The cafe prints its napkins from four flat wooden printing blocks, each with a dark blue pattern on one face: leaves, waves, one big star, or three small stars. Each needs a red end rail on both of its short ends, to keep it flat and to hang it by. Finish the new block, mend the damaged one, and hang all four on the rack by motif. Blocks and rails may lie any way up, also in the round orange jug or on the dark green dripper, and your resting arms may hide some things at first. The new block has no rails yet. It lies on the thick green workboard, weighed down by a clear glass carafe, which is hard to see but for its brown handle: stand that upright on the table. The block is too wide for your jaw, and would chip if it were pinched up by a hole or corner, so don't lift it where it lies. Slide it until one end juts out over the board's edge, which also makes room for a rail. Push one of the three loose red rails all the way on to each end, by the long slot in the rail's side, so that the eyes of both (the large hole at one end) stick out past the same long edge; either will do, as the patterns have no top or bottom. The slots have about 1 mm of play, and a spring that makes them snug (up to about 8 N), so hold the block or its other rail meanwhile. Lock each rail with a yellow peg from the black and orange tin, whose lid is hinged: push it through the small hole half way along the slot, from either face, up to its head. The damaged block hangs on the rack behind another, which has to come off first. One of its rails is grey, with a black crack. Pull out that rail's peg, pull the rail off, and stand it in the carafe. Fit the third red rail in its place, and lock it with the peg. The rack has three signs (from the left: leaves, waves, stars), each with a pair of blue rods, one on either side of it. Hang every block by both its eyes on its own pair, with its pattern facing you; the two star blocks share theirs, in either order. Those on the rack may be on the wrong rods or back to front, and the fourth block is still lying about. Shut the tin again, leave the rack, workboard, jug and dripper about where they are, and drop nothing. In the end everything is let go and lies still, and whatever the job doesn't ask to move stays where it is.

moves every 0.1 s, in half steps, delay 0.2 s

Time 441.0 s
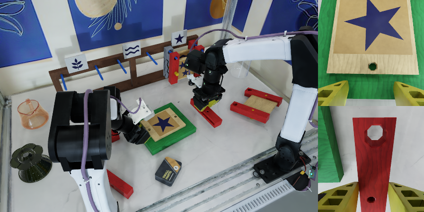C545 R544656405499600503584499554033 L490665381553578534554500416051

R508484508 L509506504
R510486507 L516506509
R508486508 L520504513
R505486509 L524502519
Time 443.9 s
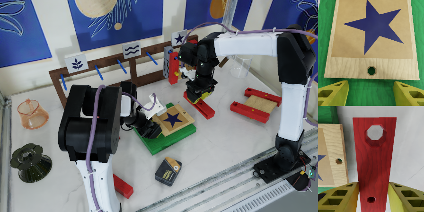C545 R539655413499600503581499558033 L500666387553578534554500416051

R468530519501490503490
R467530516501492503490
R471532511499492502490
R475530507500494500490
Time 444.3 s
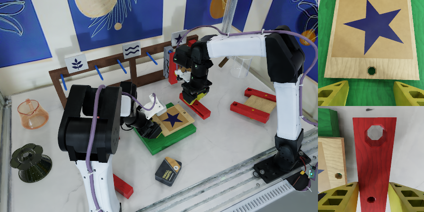C545 R536659416499600503579499561033 L500666387553578534554500416051

R475526502
R472522499
R471522496
R473524492
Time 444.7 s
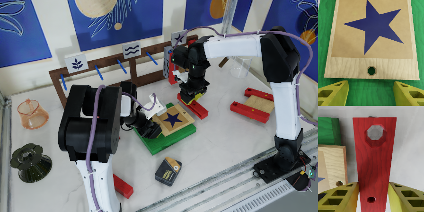C545 R534660417499600503578499562033 L500666387553578534554500416051

R478524490
R481524494
R485522495
R485522495
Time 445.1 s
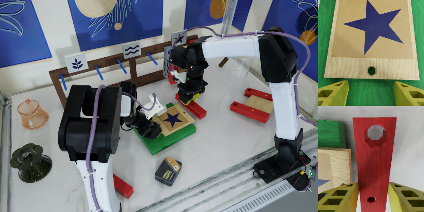C545 R532660417499600503578499563033 L500666387553578534554500416051

R485522495
R485522495
R486518496
R492510499
R495502502
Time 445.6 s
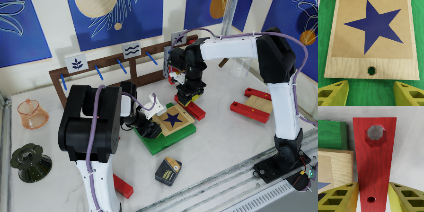C545 R531662416500600503577498564033 L500666387553578534554500416051

hold
hold
hold
hold
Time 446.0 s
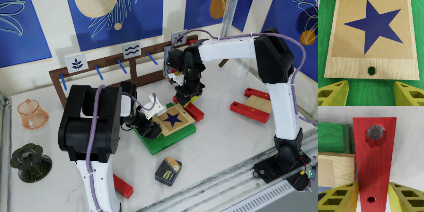C545 R530663416499600503577499564033 L500666387553578534554500416051

L500504500501496498500
L504508502501492498500
L507508503501490498500
L511510500499488497500
L513510499498492499500
L516510498
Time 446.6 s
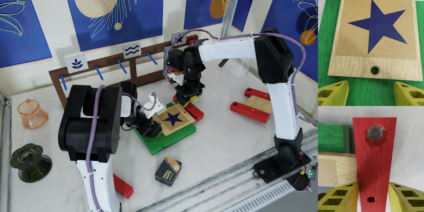C545 R530663416499600503577499563033 L500666389552577537558501418051

L519510497
L520510498
R500502496 L520508498
R498502495497502501490 L520508498
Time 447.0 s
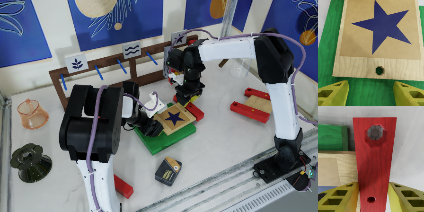C545 R531663417500600504577498563033 L501666390550577539561501421051

R499502493497506503490 L519506497
R499502493497508503490 L519504495
R483496479492504508490 L530496500501512498500
R470492469490502513490 L541488501502520495500
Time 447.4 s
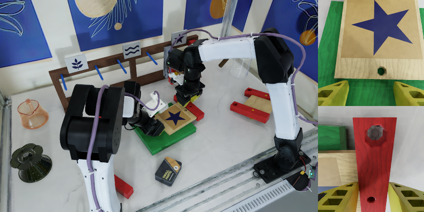C545 R531663417500600505578497562033 L502666391550577539561501421051

R454488456485494520490 L549484502506524492500
R436484441480486526490 L558478502510526487500
R423482431476480531490 L567472501512528483500
R413478420471478535490 L575468502515530480500
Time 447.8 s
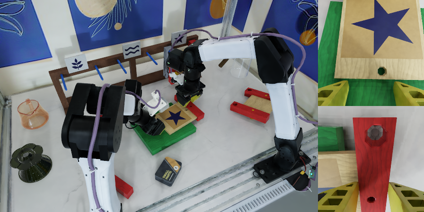C545 R531663417501600505579496561033 L502666391549578538561500420051

R408478416471476537490 L580464502515532480500
R403478412469474541490 L584462502516532479500
R403478412469474541490 L582462501516532479500
R405478413469476541490 L582462503517532477500
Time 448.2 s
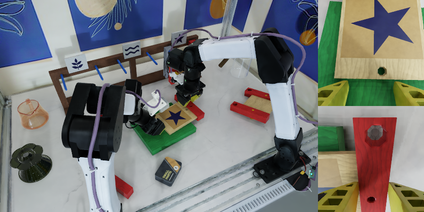C545 R531662417501600505579496561033 L502666391549579537560500420051

R405478413470474539490 L582462503517532477500
R405478413469474541490 L582462501517532477500
R405478413469480541490 L582462503516532479500
R405478413469486541490 L581462505516530479500
R406478415467494540490 L579462504516530479500
R407478418467502540490 L578464506516528479500
R410480421468504538490 L576464507516526479500
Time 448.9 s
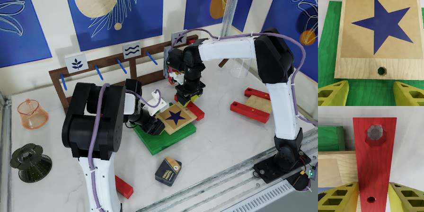C545 R531662417501600505580496560033 L502666391549579537560500420051

R414480427471502537490 L571466507515524480500
R432482451477504532490 L557466505512520481500
R433482453480504531490 L555468504512518481500
R447486466485500524490 L545474502511516485500
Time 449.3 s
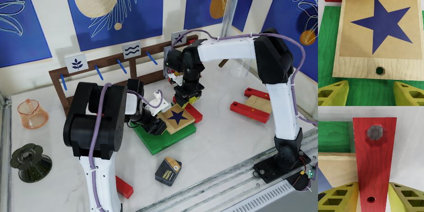C545 R529662414499600501581500558033 L504666392550578536558501419051

R460490476489498519490 L538480499508514486500
R460490476489498519490 L538480499507514488500
R470492485494498515490 L531484498507512490500
R478494490495500511490 L526488496506510492500
R485496495498500510490 L521490496504510491500
R490496498499500506490 L519492495503508493500
R489496500499500506490 L518492495503508493500
R495498502500500504490 L516494494502508495500
R499498506501500503490 L511496494502506495500
R504498511504500502490 L508498492502506496500
R510500513504502500490 L506498492
R506500511 L506498492
R505500509 L506498492
R505500509 L508500491
R505500509 L508498491502504496500
R505500509 L508498491502504496500
R505500509 L506498492
R505500509 L506500492
R506500507 L506498492
R507500503 L506498492
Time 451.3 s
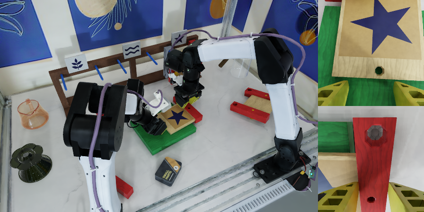C545 R529662414499600501581500558033 L504666392550578536558501419051

R508498501 L506500492
R506496501 L504500491
R504494502 L504500491
R504494502 L505500489
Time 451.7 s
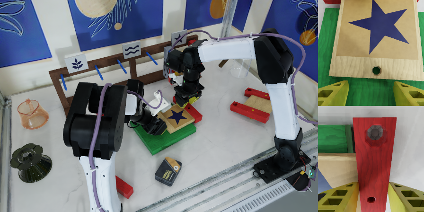C545 R529663415498600502582500558033 L505666392551578537558501418051

R504494502 L504500491
R502494501 L502500490
R503494499 L502500490
R501494498 L502500490
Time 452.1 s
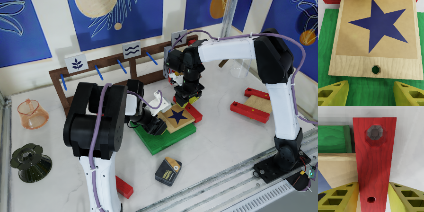C545 R530663415499600503582500557033 L505666392551577537558501418051

R501494498 L502500490
R501494498 L502500490
R501494498 L502500490
R501494498 L502500490
R501496498 L502500490
R501496498 L502500490
R501496498 L502500490
L502500490
L502500490
L502500490
L502500490
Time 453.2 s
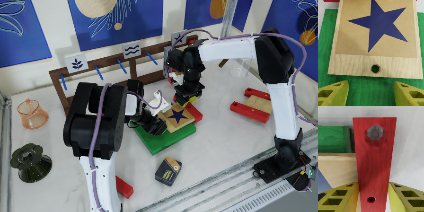C545 R530662416498600503582499558033 L505666392551577537558501418051

L502500490
L488482482496500500500
L474464475496498500500
L456446470494486499500
L441428470496476500500
L438424482498462499506
L442426492500454500506
